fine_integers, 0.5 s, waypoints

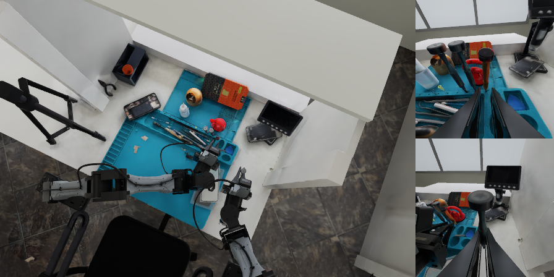R 355 -193 138, 97 14 -19, 14 -99 -1, 10. L 417 -62 62, 97 -1 -23, -2 -100 -4, 19. Camera 236 -111 1098, 18 8 -98, 42 -91 0
35455,-19308,13821,-23453,-1576,-19367,957,41651,-6247,6184,-24454,585,-19415,1931

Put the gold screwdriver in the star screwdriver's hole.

35455,-19300,13848,-23453,-1576,-19367,0,39936,-3461,8370,-24276,-51,-20273,1815
